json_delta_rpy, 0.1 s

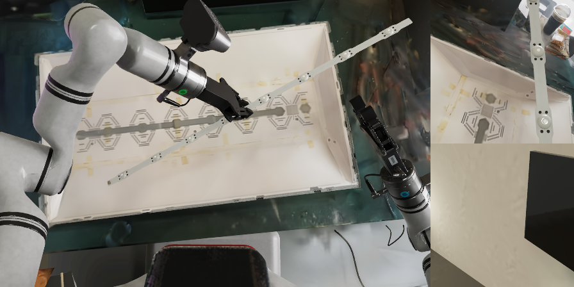R 308 -236 346, 61 58 54, 63 5 -77, 35. L 347 -61 217, -10 -64 -76, -88 -31 37, 14. Camera 158 -3 897, 17 0 -98, 0 -100 0

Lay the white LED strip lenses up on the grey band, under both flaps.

{"right": {"position": {"x": 0.7, "y": -2.9, "z": 0.4}, "rotation": {"roll": 0.0, "pitch": 0.1, "yaw": 0.1}, "grip": 0.55}, "left": {"position": {"x": 2.2, "y": 4.3, "z": -9.4}, "rotation": {"roll": 1.3, "pitch": -1.7, "yaw": -0.4}, "grip": 0.00}}
